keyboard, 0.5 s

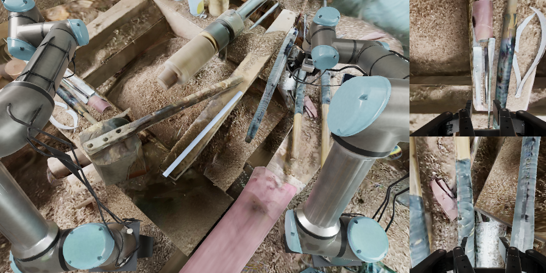R 389 873 684, 1 100 2, -96 1 29, 55. L -621 769 716, -22 96 19, -64 1 -77, 39. Camera 968, -2 91 42, 100 2 0

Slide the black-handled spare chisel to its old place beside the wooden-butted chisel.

R> a65 f4 s26 i2 e4 L> x1
